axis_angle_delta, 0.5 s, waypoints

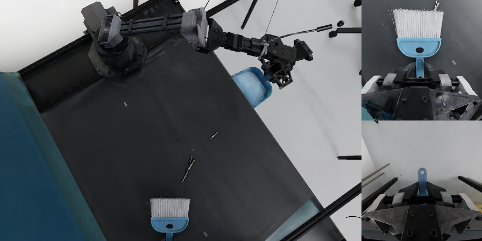R -482 -85 -49, -12 -1 -99, 0 100 -1, 22. L 180 211 33, -34 -52 -78, -83 56 -1, 25. Camera 11 9 792, -10 -15 -98, -85 53 0

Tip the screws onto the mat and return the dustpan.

right position: 0.7 0.9 0.6; rotation: -0.02 0.02 -1.00 1.5; gripper: 0.0
left position: 1.3 0.4 -1.7; rotation: -0.81 0.58 0.05 19.2; gripper: 0.0
